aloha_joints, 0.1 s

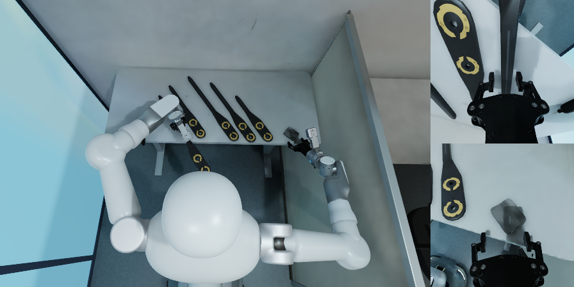R joints 2 73 -16 -86 62 22 19, 502 -451 37, 73 26 -63, 34 -94 1, 70. L joints -100 22 124 -62 -9 -19 -59, 557 176 41, 14 -4 -99, -57 81 -11, 39. Camera -4 -19 1202, 38 0 -93, 5 -100 2
[-1.741, 0.385, 2.172, -1.083, -0.165, -0.327, -1.034, 0.55, 0.031, 1.282, -0.284, -1.501, 1.073, 0.385, 0.332, 1.00]

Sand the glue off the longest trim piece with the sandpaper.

[-1.716, 0.383, 2.182, -1.098, -0.150, -0.305, -1.008, 0.54, 0.469, 1.155, -0.488, -1.350, 0.788, 0.692, 0.569, 1.00]
